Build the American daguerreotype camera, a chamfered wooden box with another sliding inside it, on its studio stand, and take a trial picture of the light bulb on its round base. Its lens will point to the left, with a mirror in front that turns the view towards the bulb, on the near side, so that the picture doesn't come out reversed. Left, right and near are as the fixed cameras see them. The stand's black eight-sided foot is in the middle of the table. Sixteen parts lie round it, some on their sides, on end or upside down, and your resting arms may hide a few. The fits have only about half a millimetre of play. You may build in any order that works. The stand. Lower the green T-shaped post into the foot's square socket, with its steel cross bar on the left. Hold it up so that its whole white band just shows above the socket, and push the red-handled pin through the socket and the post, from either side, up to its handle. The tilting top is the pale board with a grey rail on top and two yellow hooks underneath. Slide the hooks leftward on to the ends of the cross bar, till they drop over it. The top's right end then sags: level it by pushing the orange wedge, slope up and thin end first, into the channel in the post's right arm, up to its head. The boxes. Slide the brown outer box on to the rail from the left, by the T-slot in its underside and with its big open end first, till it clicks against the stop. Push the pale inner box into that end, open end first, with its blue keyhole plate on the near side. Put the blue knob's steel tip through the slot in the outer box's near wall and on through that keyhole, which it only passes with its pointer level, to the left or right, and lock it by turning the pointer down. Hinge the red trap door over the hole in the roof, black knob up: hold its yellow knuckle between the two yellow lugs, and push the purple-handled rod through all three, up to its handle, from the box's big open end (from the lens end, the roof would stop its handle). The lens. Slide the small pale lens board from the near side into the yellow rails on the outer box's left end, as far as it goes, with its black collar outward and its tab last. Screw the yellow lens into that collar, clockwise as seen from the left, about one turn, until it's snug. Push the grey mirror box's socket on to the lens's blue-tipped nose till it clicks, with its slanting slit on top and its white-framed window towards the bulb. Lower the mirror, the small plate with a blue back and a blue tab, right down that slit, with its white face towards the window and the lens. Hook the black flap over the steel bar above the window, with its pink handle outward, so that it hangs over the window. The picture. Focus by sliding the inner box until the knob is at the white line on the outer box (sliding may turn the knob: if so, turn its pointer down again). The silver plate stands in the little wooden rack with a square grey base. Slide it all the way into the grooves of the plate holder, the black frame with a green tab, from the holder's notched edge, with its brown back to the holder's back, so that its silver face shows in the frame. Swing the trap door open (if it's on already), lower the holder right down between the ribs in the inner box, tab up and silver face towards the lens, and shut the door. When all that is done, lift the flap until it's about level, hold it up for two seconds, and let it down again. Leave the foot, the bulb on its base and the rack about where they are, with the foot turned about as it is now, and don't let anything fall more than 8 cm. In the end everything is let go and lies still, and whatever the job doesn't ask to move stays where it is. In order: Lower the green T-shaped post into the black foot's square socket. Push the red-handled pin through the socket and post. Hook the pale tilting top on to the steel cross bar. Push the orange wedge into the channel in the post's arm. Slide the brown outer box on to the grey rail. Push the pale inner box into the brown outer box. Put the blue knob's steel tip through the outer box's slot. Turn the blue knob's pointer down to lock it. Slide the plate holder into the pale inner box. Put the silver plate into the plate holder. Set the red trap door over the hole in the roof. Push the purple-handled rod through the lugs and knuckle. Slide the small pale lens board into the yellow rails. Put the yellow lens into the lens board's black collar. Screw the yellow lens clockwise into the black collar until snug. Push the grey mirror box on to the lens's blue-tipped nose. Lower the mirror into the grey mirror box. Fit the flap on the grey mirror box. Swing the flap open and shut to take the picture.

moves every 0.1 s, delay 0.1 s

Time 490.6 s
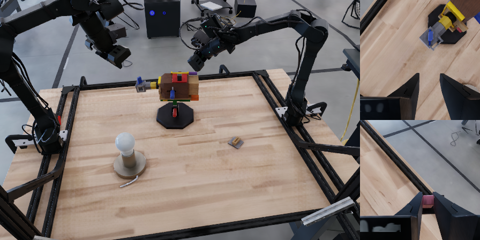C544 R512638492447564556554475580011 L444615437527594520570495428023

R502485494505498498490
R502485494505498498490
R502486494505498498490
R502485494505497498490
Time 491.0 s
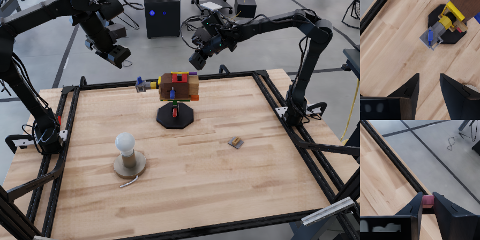C544 R513632489447562558551468580011 L444615437527594520570495428023

R502487495505498499490
R500488494505498498490
R500488492506498498490
R499487491506497497490
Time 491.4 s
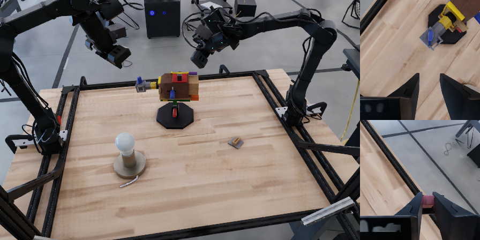C544 R513627487447559561547461579011 L444615437527594520570495428023

R500487491506497497490
R499487492506497498490
R499488492505498498490
R498488492506498498490
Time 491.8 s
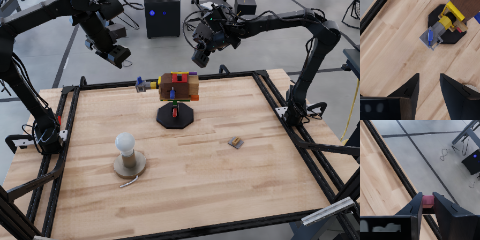C544 R513623484446557563543454578011 L444615437527594520570495428023

R496489490506497498490
R496489490507497498490
R496489490507497497490
R497489490507497497490
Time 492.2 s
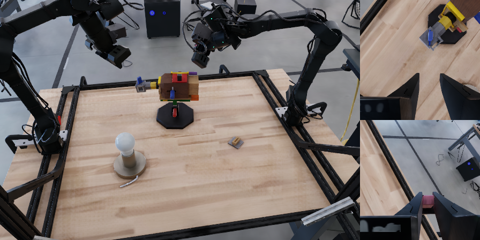C544 R512618479446553565537445575011 L444615437527594520570495428023

R498493493504498499490
R496495492504498499490
R494495491505498498490
R492493488507497497490
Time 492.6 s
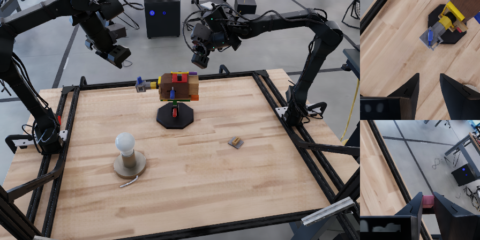C544 R510616476445549567533439572011 L444615437527594520570495428023

R492493488507497497490
R493493488507497497490
R496494493504498499490
R494497492504498499490
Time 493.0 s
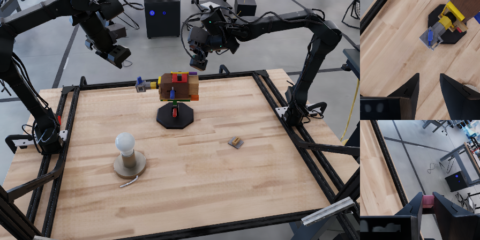C544 R508614472444546569527432568011 L444615437527594520570495428023

R492499491505498498490
R490498488507497497490
R491498489506497497490
R491497488506497498490
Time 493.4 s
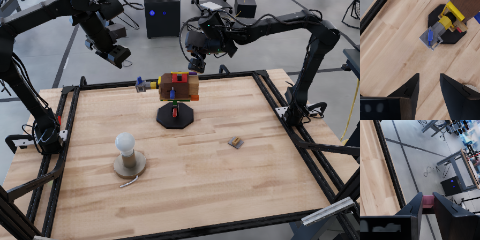C544 R504613467442542570522426563011 L444615437527594520570495428023

R492497490505498499490
R491500491505498498490
R490500490505498498490
R489501489505498498490
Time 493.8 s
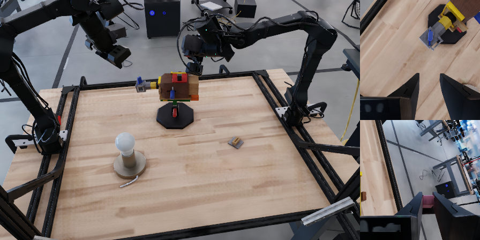C544 R501613463441539571518421559011 L444615437527594520570495428023

R489502489505498498490
R489501489505498498490
R490501489505498498490
R491500490504498498490
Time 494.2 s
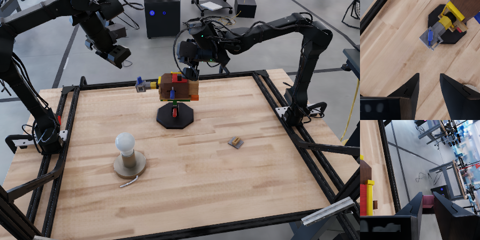C544 R497614459440536572514417553011 L444615437527594520570495428023

R490502491504498499490
R489502491504498499490
R489504491505498498490
R489503490504498498490
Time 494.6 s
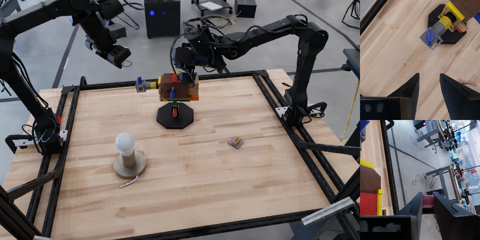C544 R493615456439533572511414550011 L444615437527594520570495428023

R489503491504498499490
R489503490504498499490
R489504490504498498490
R492502493503499499490
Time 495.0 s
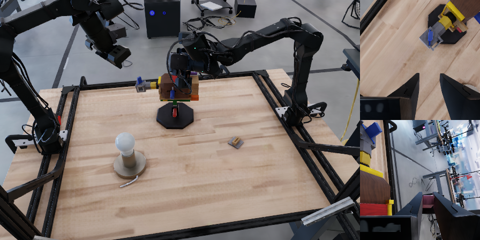C544 R488617451437531572506410544011 L444615437527594520570495428023

R492504493503499499490
R491504492503499499490
R489505491503498499490
R489506491504498498490
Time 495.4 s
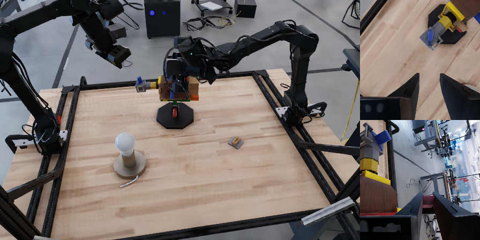C544 R485619449437529572505409541011 L444615437527594520570495428023

R489505491504498498490
R489505491504498499490
R489505491503498499490
R492503494
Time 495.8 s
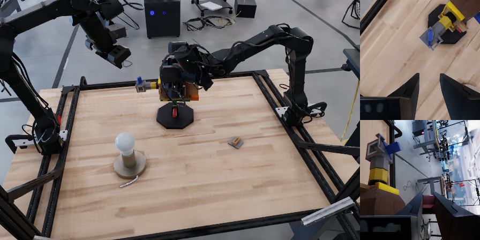C544 R481621445435527571501407536011 L444615437527594520570495428023

R492504494502500499490
R490505493503499499490
R489506492504499499490
R489506492503498499490
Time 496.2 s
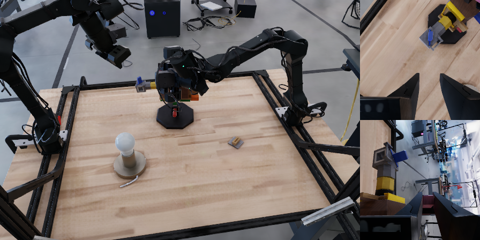C544 R477624442434525571499405532011 L444615437527594520570495428023

R489506491503499499490
R489506492503499499490
R489506492503499499490
R491505494
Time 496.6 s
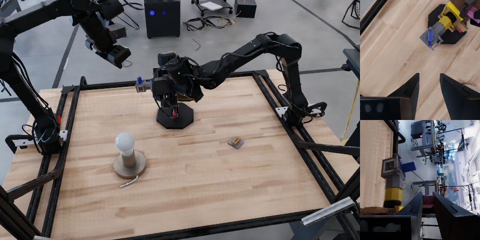C544 R473627439433523571496404528011 L444615437527594520570495428023

R491504495502499500490
R490506494
R489508493502499499490
R489508492502499499490
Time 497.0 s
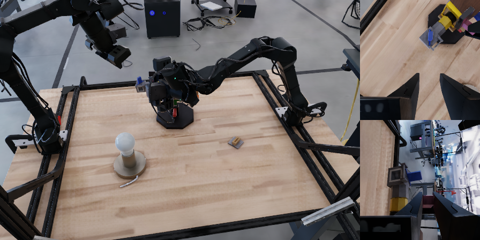C544 R470629437433522571496403526011 L444615437527594520570495428023

R490507493503499499490
R489506493503499499490
R489507493
R492505494501499500490
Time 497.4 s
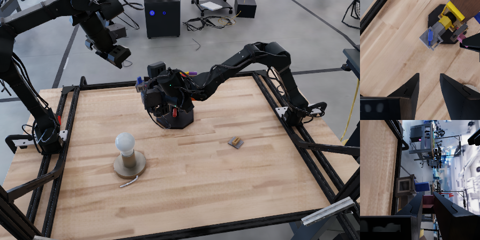C544 R465632434432521570493403522011 L444615437527594520570495428023

R492506495502499500490
R491507496
R491506496502499499490
R492506496
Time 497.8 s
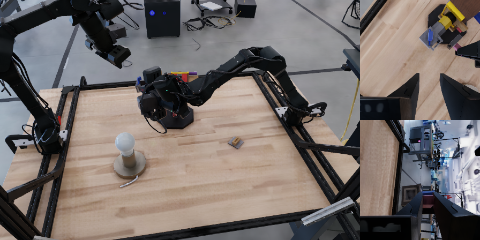C544 R462635432431520570492402520011 L444615437527594520570495428023

R493505497
R494505496501499500490
R494505497
R494503498
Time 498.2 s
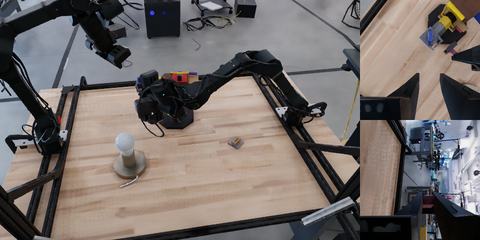C544 R459638430431519570491402518011 L444615437527594520570495428023

R495503498501500500490
R497502498
R498502501
R498500504
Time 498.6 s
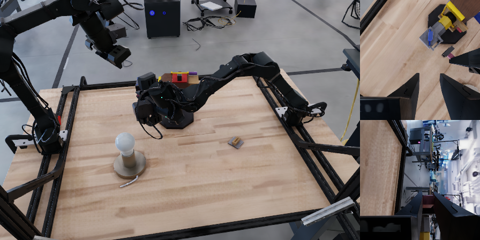C544 R458639430431519570491402517011 L444615437527594520570495428023

R498501504
R498502505
R498502503
R498502503501499500490
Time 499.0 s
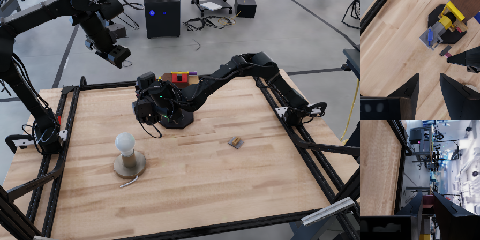C544 R457639432431519570491402518011 L444615437527594520570495428023

R498503505
R499501504
R500501505
R500501504
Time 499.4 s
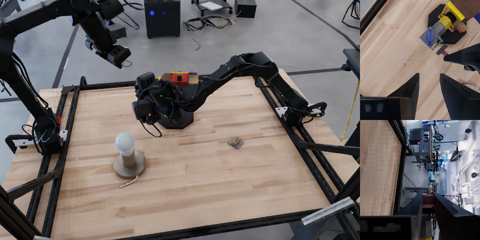C544 R457640433430518569490402516011 L444615437527594520570495428023

R500500504
R500500503
hold
hold
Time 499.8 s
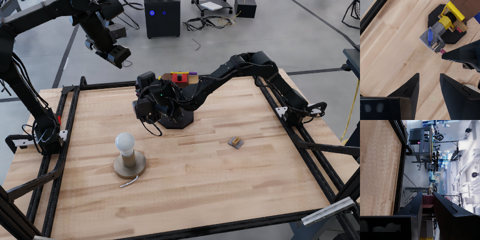C544 R457640435430518569491402517011 L444615437527594520570495428023

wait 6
R500499500499502500490
R500500501
R500498502
R500501504
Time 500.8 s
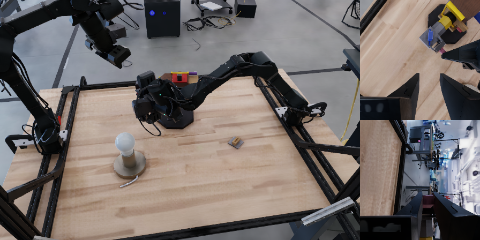C544 R457640435431519570491402518011 L444615437527594520570495428023

R500501504
R500500505
R500500505
R500500503
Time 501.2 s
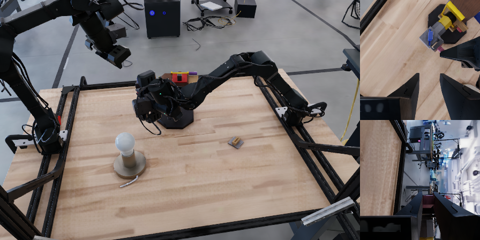C544 R457641437431519570491402518011 L444615437527594520570495428023

R500499502
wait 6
R500501501
R500503501500501499490
R500504499
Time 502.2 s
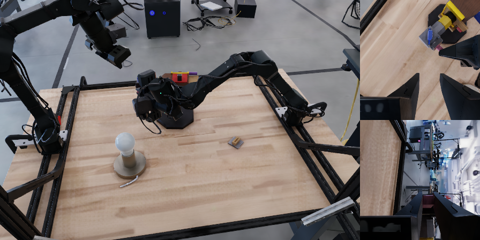C544 R457641437431519570491402518011 L444615437527594520570495428023

R500505498
R500506498
R500504499
R500503499
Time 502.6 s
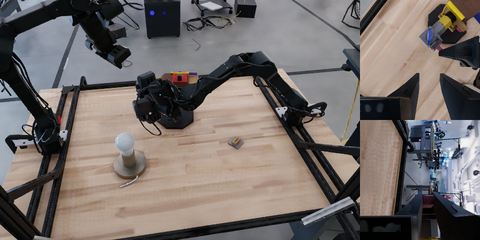C544 R457642437432519571490402517011 L444615437527594520570495428023

R500503499
R500503498
R500502499
hold
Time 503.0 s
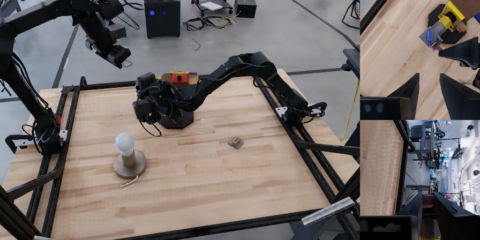C544 R457643437432519571490402517011 L444615437527594520570495428023

hold
R500500500500501500518
R500501500500501500518
R500500499500500500515
hold
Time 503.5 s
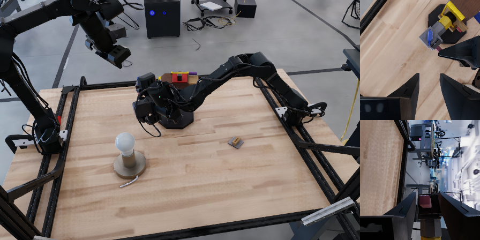C544 R457643437433519571490402517028 L444615437527594520570495428023

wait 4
R501499499
R503499498501499500500
R504500496502499500500
R505501496502498500500
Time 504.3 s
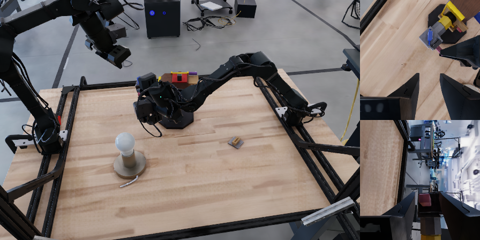C544 R458643436432518571491402517028 L444615437527594520570495428023

R504499496502498500500
R504500498
R503500499503498500500
R504501498504497500500
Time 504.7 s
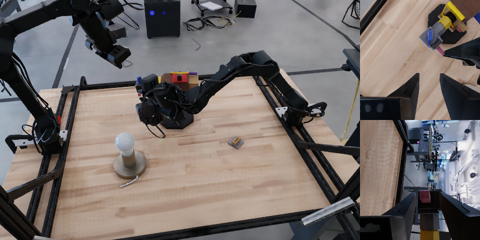C544 R460643435430517569491401514028 L444615437527594520570495428023

R504501497504497500500
R504500498504497500500
R504500497504496500500
R503501497504496500500
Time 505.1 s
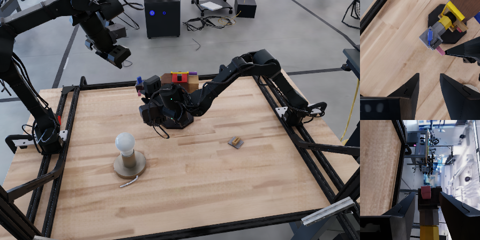C544 R462643434427512567490401508028 L444615437527594520570495428023

R503500499504497500500
R504501497504497500500
R504501498504497500500
R503501498503497500500
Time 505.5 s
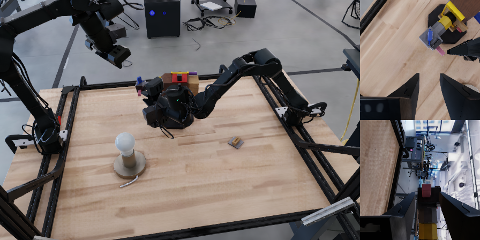C544 R463643433424509564490401503028 L444615437527594520570495428023

hold
hold
hold
hold
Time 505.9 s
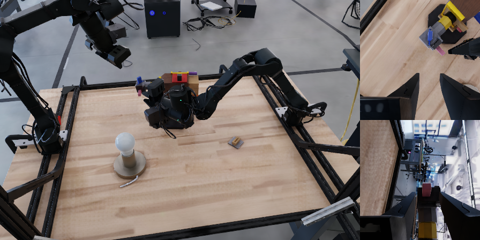C544 R463643433422508563490401501028 L444615437527594520570495428023

hold
R498500502
R496500505501500500500
R495499504
R495500503
R495499503501499501500
R496499503
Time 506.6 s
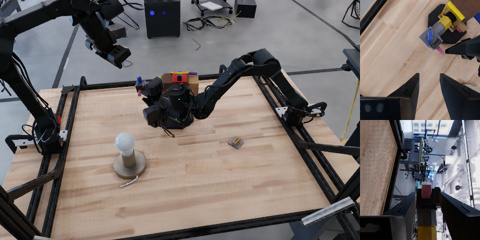C544 R462643434422507563490400500028 L444615437527594520570495428023

R496500503
R496499502
R495499503
R496500503
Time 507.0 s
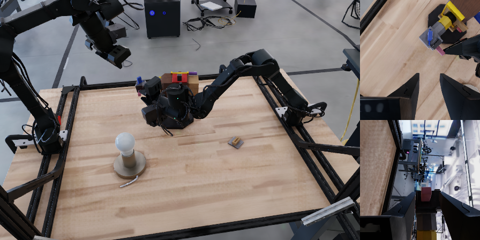C544 R460643435422507562490400499028 L444615437527594520570495428023

R497499502
R497500502
R496500503
R496500503
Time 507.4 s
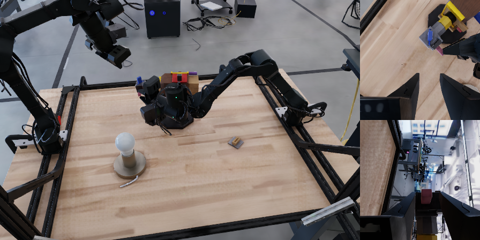C544 R459643436422507562490400499028 L444615437527594520570495428023

R496500503
R497500501
R498499501501500501495
R498500501501500500495
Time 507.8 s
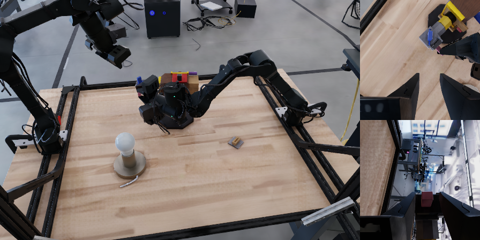C544 R458644437422506562491400499027 L444615437527594520570495428023

R499500501500500500495
R499498500500500501495
R500500499500500500495
R500500500500500500495
